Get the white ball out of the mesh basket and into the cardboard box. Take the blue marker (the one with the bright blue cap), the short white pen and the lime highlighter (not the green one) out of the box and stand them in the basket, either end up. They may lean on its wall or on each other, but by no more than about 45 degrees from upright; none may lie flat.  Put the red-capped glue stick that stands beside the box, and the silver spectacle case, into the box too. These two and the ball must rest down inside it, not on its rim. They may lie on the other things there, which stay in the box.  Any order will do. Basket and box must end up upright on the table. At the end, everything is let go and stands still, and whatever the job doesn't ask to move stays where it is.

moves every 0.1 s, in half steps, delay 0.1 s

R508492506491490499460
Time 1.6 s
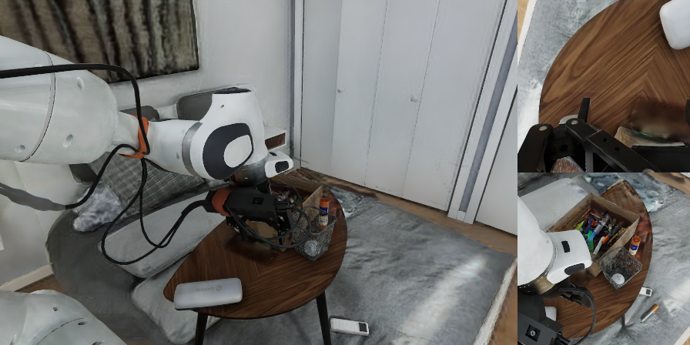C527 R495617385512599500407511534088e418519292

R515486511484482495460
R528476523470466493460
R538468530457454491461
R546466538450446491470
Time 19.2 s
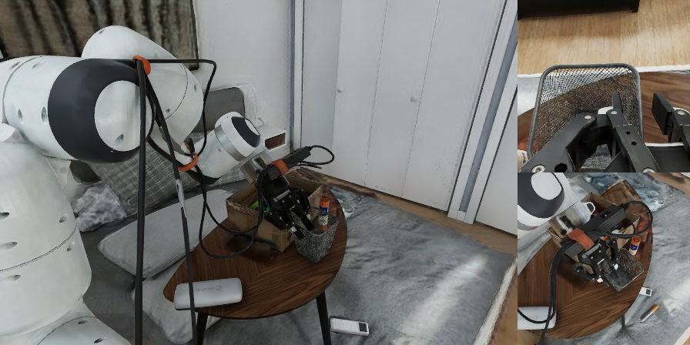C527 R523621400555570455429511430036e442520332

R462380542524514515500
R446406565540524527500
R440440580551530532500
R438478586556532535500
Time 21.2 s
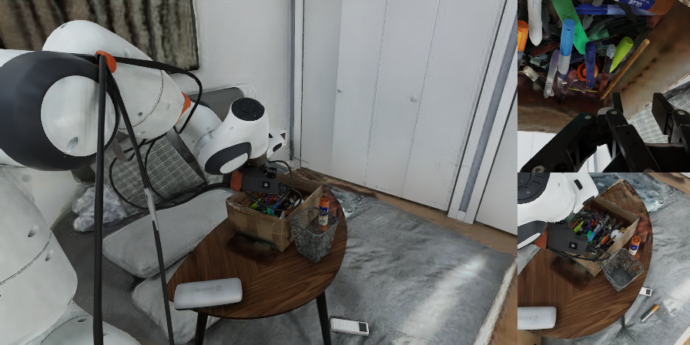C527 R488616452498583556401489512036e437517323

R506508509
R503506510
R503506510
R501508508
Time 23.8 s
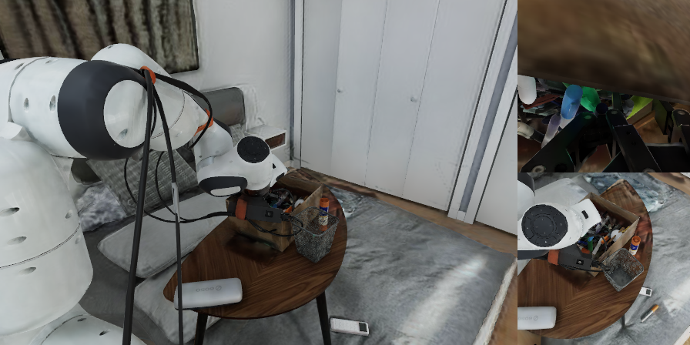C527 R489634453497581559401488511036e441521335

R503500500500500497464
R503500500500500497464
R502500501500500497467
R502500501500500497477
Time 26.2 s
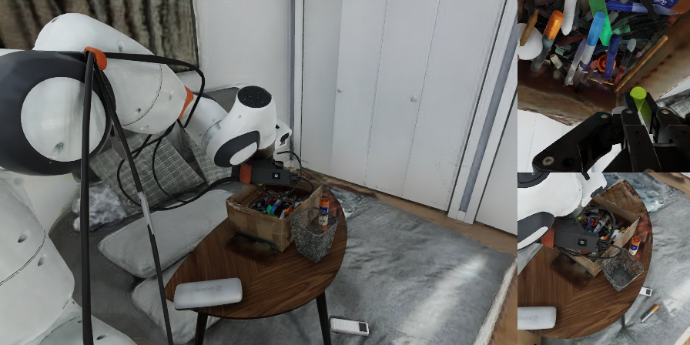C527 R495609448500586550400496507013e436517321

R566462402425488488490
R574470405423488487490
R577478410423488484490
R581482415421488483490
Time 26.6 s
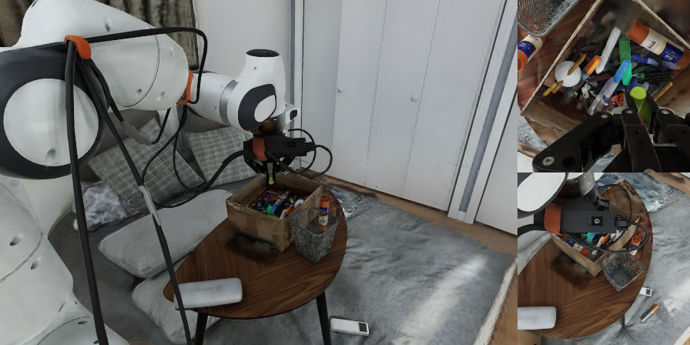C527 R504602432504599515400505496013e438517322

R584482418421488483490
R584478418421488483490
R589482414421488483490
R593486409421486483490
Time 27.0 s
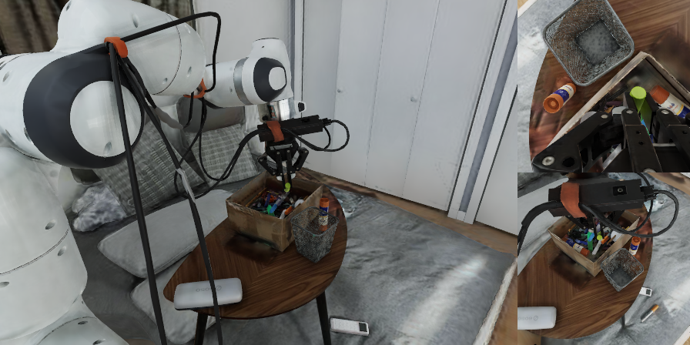C527 R513600421512598483402510485013e443520330

R586498412428486483490
R580508417437488484490
R559508432451492489490
R544502443463494490490
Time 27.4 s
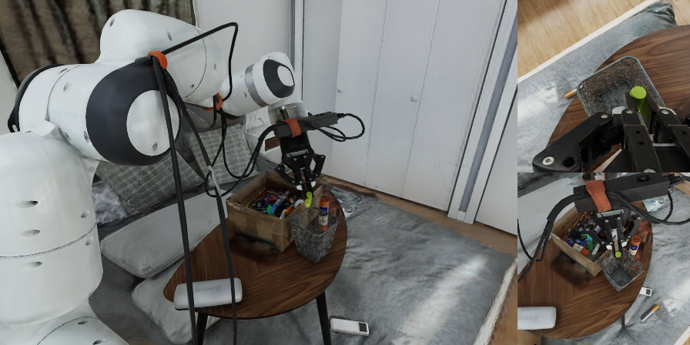C527 R525603409522586454404511474013e449524339

R527490460475498494490
R517482470484500495490
R511476478488500496490
R510474480491502496490
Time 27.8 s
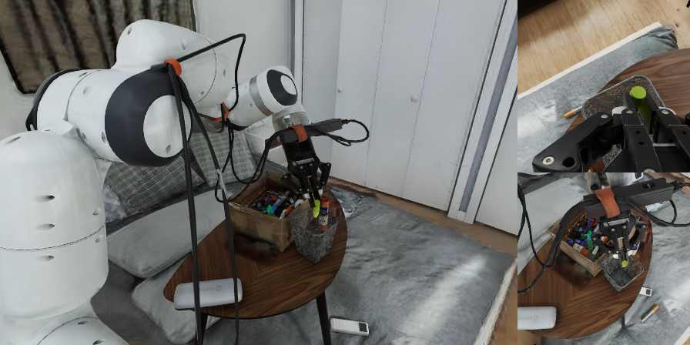C527 R529605406525581447405510471013e451525343

R507476480491502496490
R507478480491502496490
R506482485492502497490
R504490491
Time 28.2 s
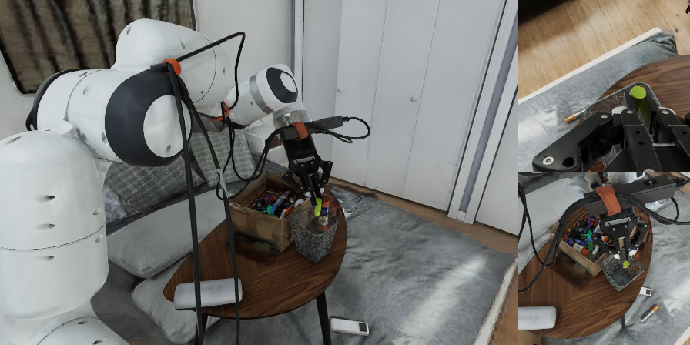C527 R529603404525579445405510471013e451525343

R501496496
hold
hold
hold
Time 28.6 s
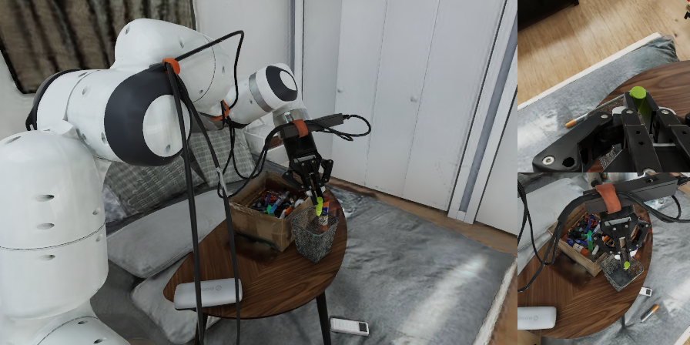C527 R530602403526578443405510471013e451526343

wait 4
R500520500
R502540501
R502576501
R502606501
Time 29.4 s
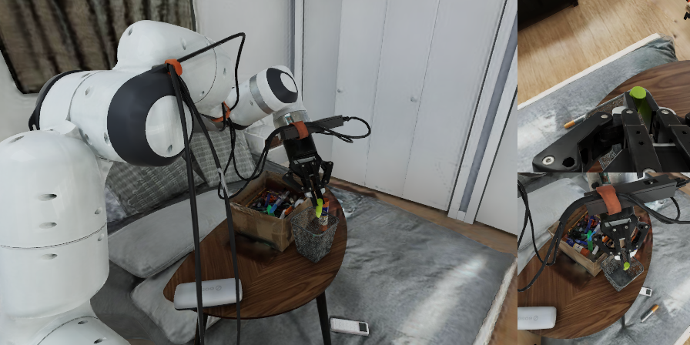C527 R530605403525578442405509471013e451527344

R502622501
R500626500505502496490
R500598500506502495490
R498568499506502495490
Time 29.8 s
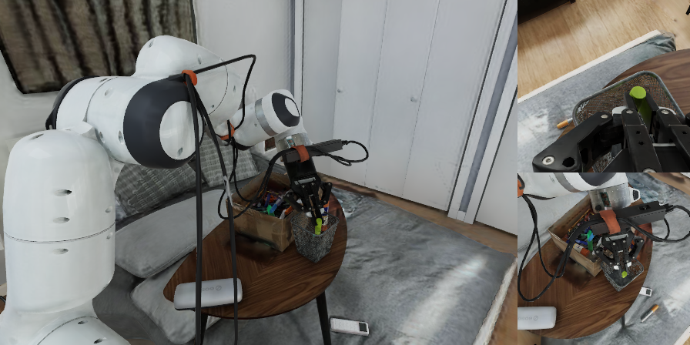C527 R530620404524577441405507470013e453529347

R500536500508502496490
R500516500509502494490
R500508500509502494490
R498508499508502496490
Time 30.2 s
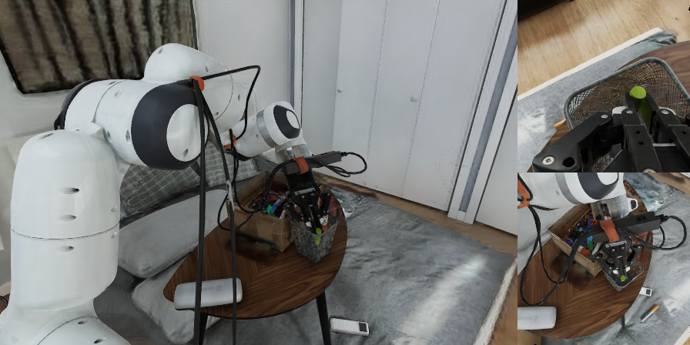C527 R530625404525577441405507470013e454530349

R498506499508502496490
R498506499508502496490
R498506496508502496490
R497502493
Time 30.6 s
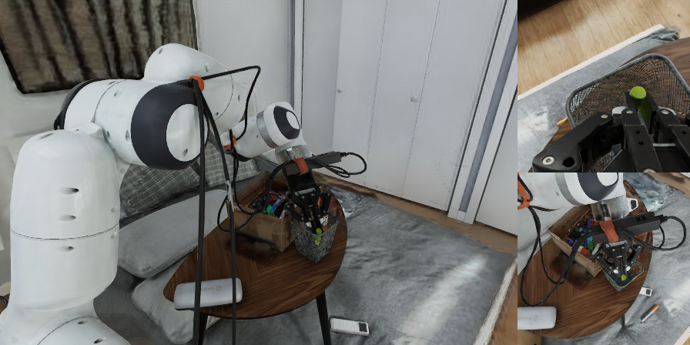C527 R530626404525578442405509471013e454530348

R497500493
R496498495
hold
hold
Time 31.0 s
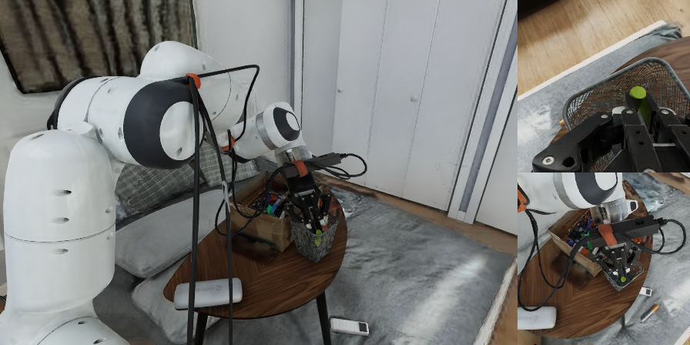C527 R530626403526579444405511471013e454528347

hold
R499502504
R499502504
hold
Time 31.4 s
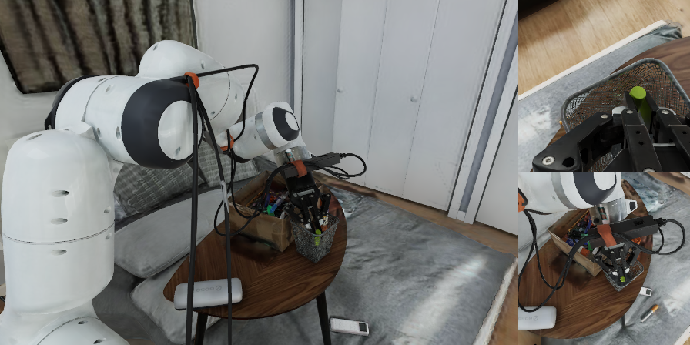C527 R530626403526579444405511471013e453528346

hold
hold
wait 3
R503500502497500500514
R503500502497500500512
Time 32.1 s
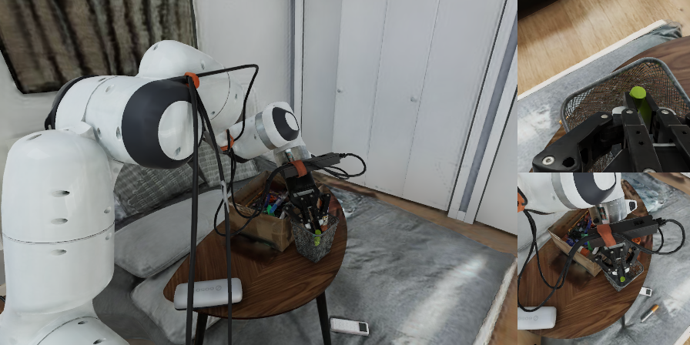C527 R529626403526579444405511471013e453528346

R503500502497500500512
hold
hold
hold
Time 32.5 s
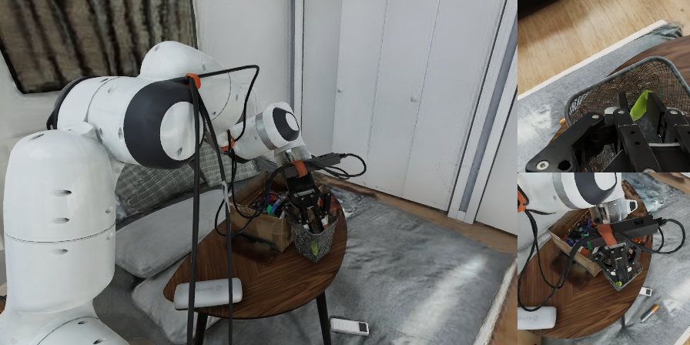C527 R530627404526579444405511471025e454528347

hold
R498498496
R497498498
R497498498
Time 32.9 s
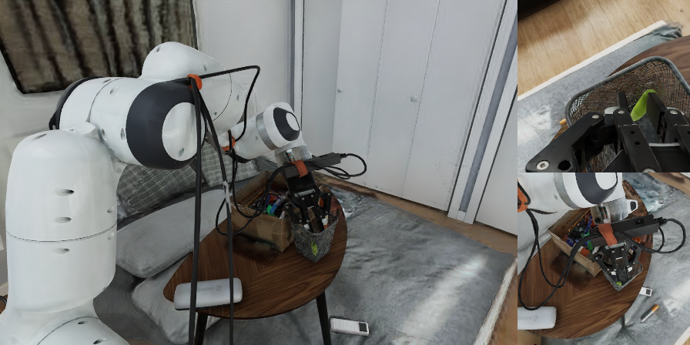C527 R530627404526578444405511471025e454529347

hold
R496468505
R496440509
R486402527512504501500
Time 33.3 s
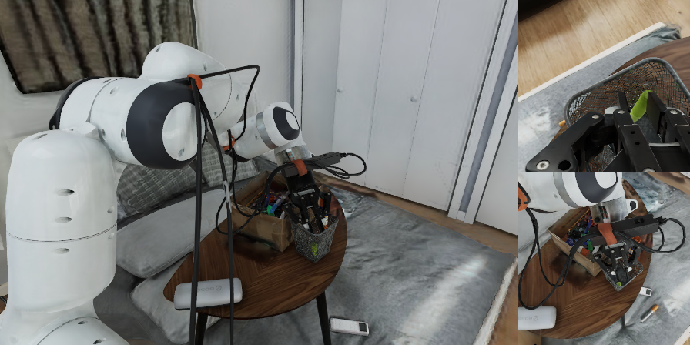C527 R530625404525578443405510472025e454529347

R474374543523508502500
R456396557544516504500
R439428567561522507500
R432466570571528507500
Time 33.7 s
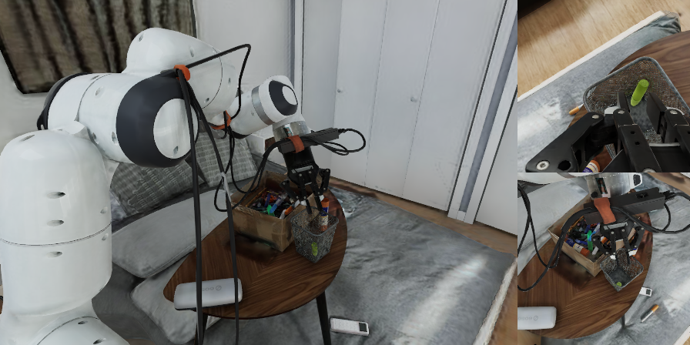C527 R528611410524584451404514478025e451526344

R434494574578532505500
R436508568579534503500
R435512562579536503500
R433510558581536504500
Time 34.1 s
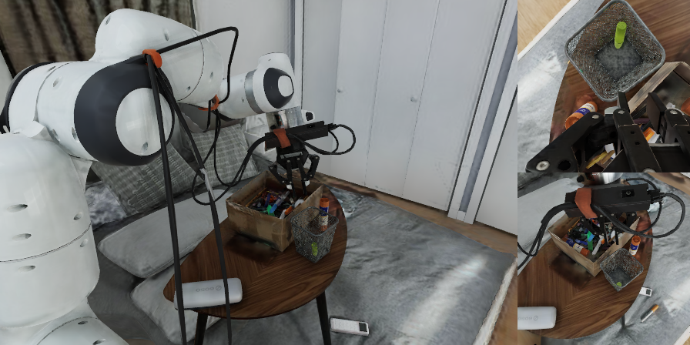C527 R520607424517597480401516496025e446522336

R433506555581538504500
R434508554581538504500
R436510550581540504500
R440522543574536504500
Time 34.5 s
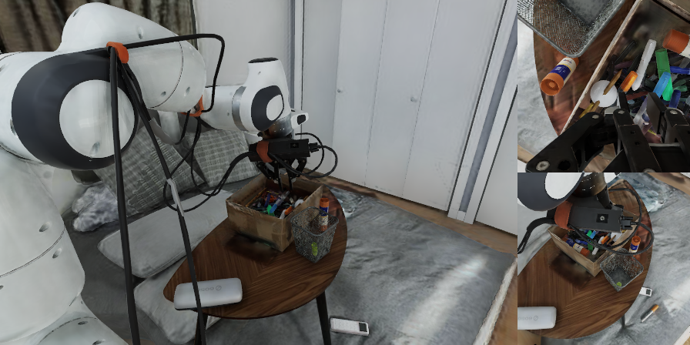C527 R511609436515598515402512517025e441518327

R441532537566534504500
R457540518549526504500
R472544504535520503500
R487526493522514501500
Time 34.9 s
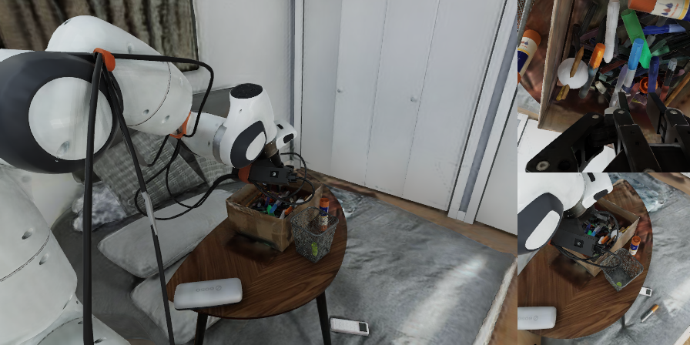C527 R504615444516590540405503531025e437517323

R499510492514510501500
R503496492512508501500
R505492494512508501500
R505492494510508500500
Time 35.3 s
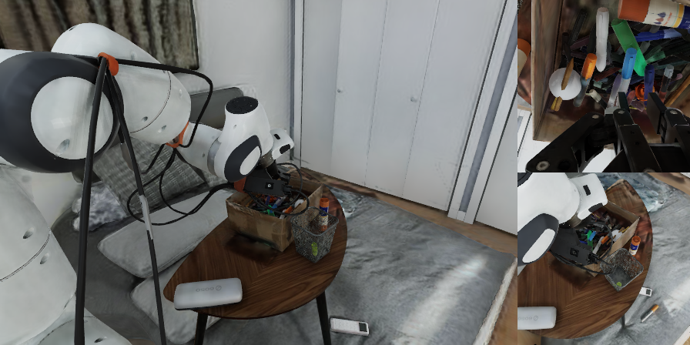C527 R502618444517589543406501534025e437517323

R503492492508506499500
R501494491507504500500
R500494490
R499494492
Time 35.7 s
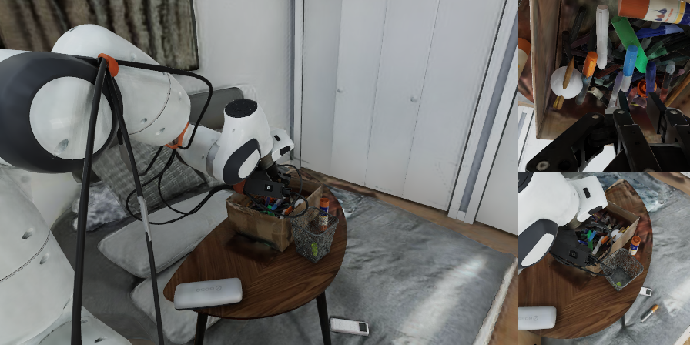C527 R503618444518587546407500536025e437517323

R499496494
hold
hold
hold
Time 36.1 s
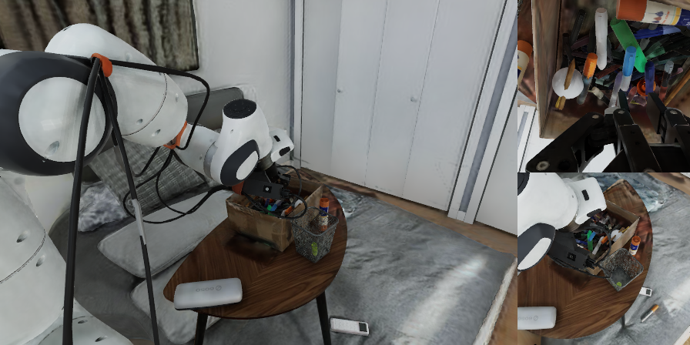C527 R503617443518586547407499537025e436517321

hold
hold
hold
hold
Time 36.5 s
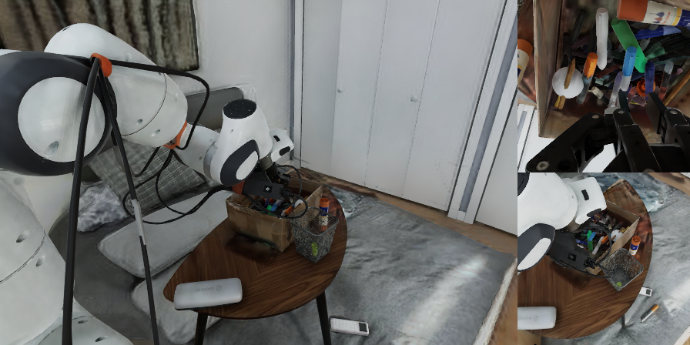C527 R503617443518586547407500536025e436517321

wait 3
R503520502
R503538502
R502566504
R502588504
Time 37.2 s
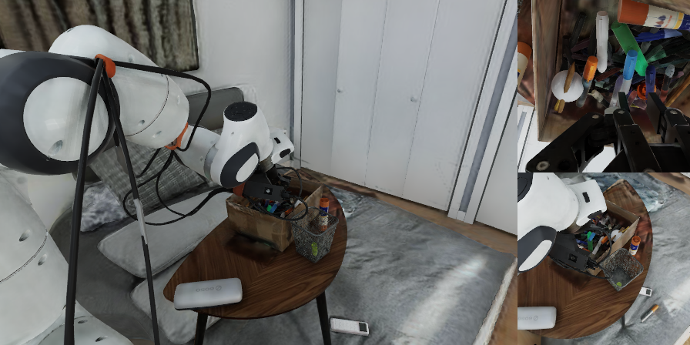C527 R503619443518587547407499536025e437517322

R502578504
R502560504
R504530505
R502508504
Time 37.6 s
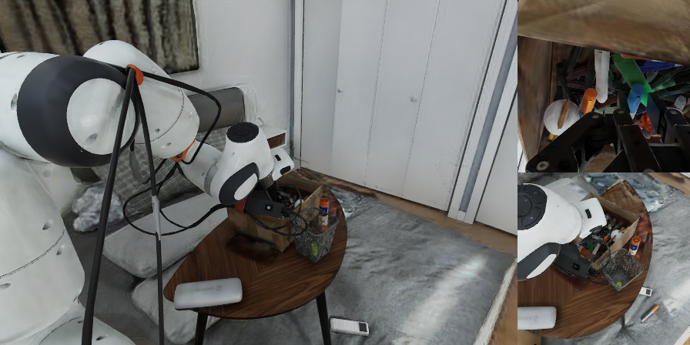C527 R503631443518587546407499536025e440518328

R502498504
R500494503
R500494503501500498475
R500494503501500498475
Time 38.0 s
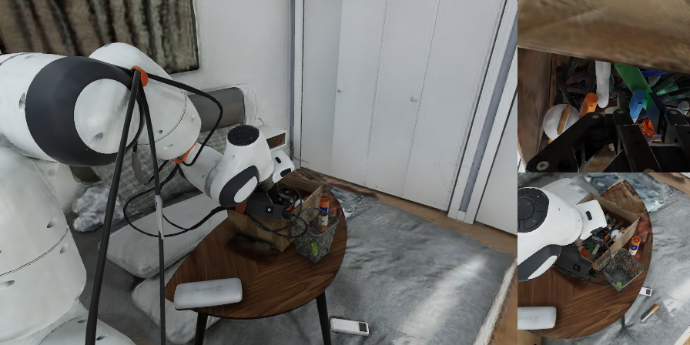C527 R503632443518587546407500536024e441519329

R499496502500500500477
R500498500500500500487
R501498498500500500488
R500498500500500500488
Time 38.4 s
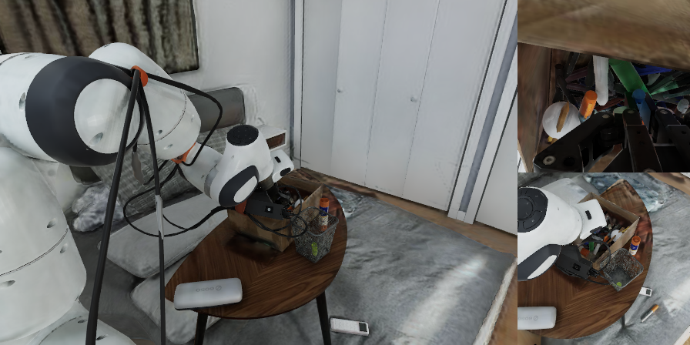C527 R503631443518586547407500536011e440519329

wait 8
R498470496
R495442494
R495394484492492497490
R496356472486486495490
R512356457473472486490
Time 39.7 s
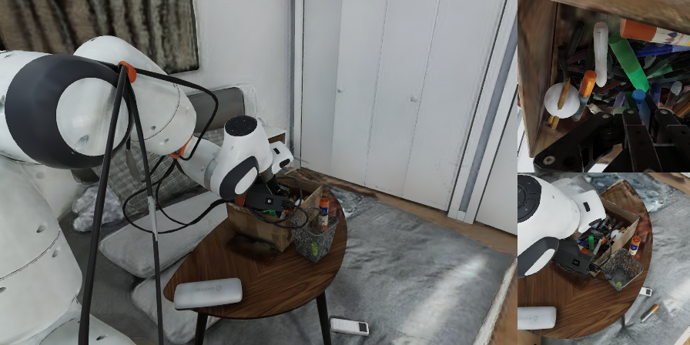C527 R502623444518586547406502533011e438518325

R527372446464462479490
R541410440454452474490
R549440446451446472490
R554462453449442471490
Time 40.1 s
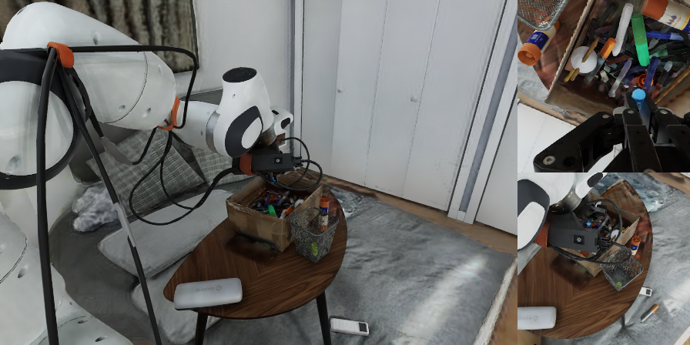C527 R505603437519591537402515513011e433516315

R558472458449440471490
R558476461448440470490
R560476465448440470490
R561474467448442470490
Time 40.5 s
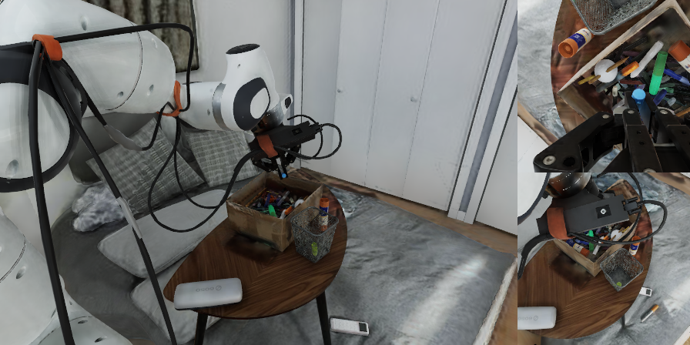C527 R511597430524594522407529478011e433516314

R562474469449442471490
R561472467451440469490
R561472467449440468490
R560470465448440470490
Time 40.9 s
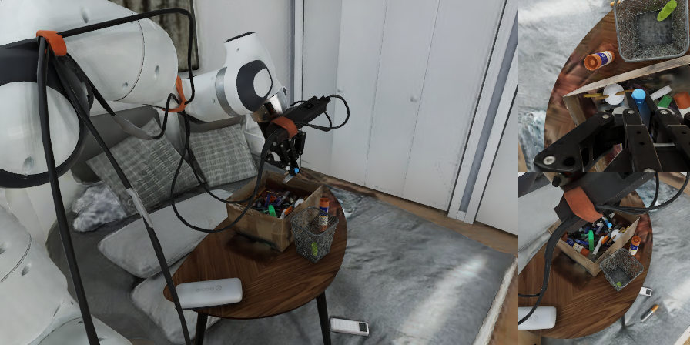C527 R518591425535593510424534445011e434516316

R557470465448442470490
R557474465448442470490
R557478465449442471490
R558488461449442471490
